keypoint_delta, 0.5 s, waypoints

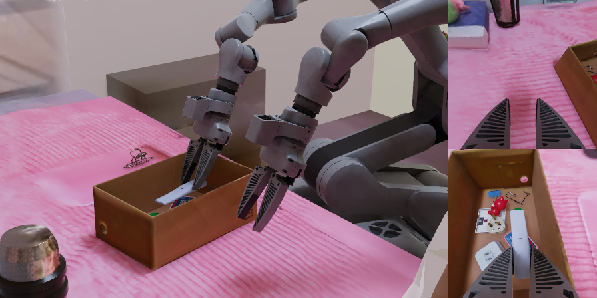R -82 753 1602, -35 88 -33, -66 2 75, 34. L 55 682 1275, -43 87 -23, -48 0 88, 53. Camera 833, 0 38 92, 100 0 0

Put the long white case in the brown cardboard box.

R498517502475501527519499476 L498500502500500501506499493
